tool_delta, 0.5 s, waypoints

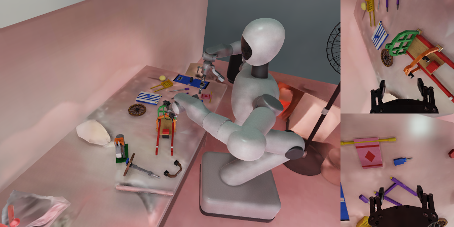R 225 906 1292, -14 99 -6, -23 -9 -97, 69. L -15 782 912, -27 69 67, 42 71 -56, 70. Camera 1016, 0 66 75, 100 0 0

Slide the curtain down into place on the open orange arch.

R552429534511517500501 L492497484529517466501
